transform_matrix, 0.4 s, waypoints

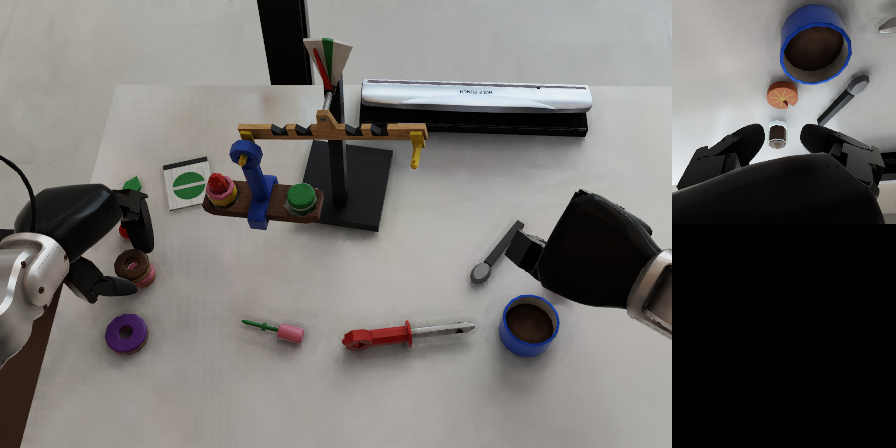R 324 -226 65, 47 -15 -87, 29 96 0, 31, tips -14 58 126, -14 97 123, -48 37 56. L 347 194 34, -14 -46 -87, 96 -27 0, 32, tips 23 65 122, 27 106 128, 51 42 48. Camera -3 -26 708, 50 2 -87, -2 -100 -4
right matrix: -0.831 0.292 0.473 0.324 0.253 0.956 -0.147 -0.226 -0.496 -0.002 -0.869 0.065; gripper: 0.031; thumb: -0.014 0.058 0.126; index: -0.014 0.097 0.123; middle: -0.048 0.037 0.056
left matrix: 0.238 0.962 -0.137 0.347 0.842 -0.274 -0.465 0.194 -0.484 -0.005 -0.875 0.034; gripper: 0.032; thumb: 0.023 0.065 0.122; index: 0.027 0.106 0.128; middle: 0.051 0.042 0.048

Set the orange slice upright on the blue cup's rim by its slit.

right matrix: -0.831 0.293 0.473 0.324 0.254 0.956 -0.147 -0.226 -0.495 -0.002 -0.869 0.065; gripper: 0.036; thumb: -0.013 0.059 0.126; index: -0.014 0.096 0.123
left matrix: 0.232 0.963 -0.137 0.317 0.834 -0.270 -0.481 0.158 -0.500 -0.002 -0.866 0.047; gripper: 0.028; thumb: 0.023 0.064 0.122; index: 0.027 0.107 0.128; middle: 0.051 0.043 0.048
